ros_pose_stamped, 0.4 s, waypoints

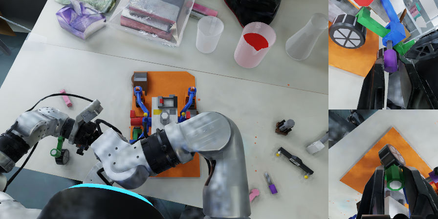R 167 49 97, 2 -5 -100, 59 81 -3, 18. L 206 95 85, -16 -96 -25, -69 -8 72, 13. Camera 83 -44 682, 37 6 -93, 16 -99 0
right_pose: {position: {x: 0.1674, y: 0.0487, z: 0.0969}, orientation: {x: 0.309, y: 0.951, z: -0.022, w: 0.020}}
right_gripper: {position: 0.0178}
left_pose: {position: {x: 0.2058, y: 0.0950, z: 0.0848}, orientation: {x: 0.714, y: -0.340, z: 0.171, w: 0.587}}
left_gripper: {position: 0.0134}

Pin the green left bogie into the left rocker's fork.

right_pose: {position: {x: 0.1676, y: 0.0500, z: 0.0973}, orientation: {x: 0.306, y: 0.952, z: -0.019, w: 0.021}}
right_gripper: {position: 0.0048}
left_pose: {position: {x: 0.2065, y: 0.0923, z: 0.0854}, orientation: {x: 0.714, y: -0.339, z: 0.173, w: 0.588}}
left_gripper: {position: 0.0000}
